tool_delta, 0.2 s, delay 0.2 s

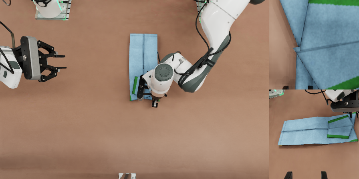R -266 650 324, 59 73 34, 9 37 -93, 39. L 108 1016 288, -1 100 0, 17 1 98, 27. Camera 1040, 0 95 32, 100 0 0

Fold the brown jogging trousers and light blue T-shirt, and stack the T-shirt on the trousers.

R500500500500500500499 L500502499499500500473
